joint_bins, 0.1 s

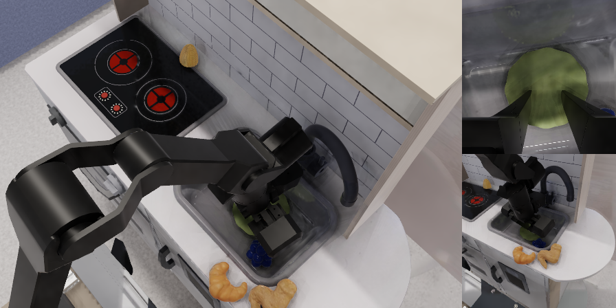R joints -3 119 66 -26 1 6, 389 -26 15, 19 -4 -98, -17 -99 0, 35. Camera 159 -214 795, 31 34 -89, 74 -67 0

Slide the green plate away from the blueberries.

131 127 127 128 129 131 105
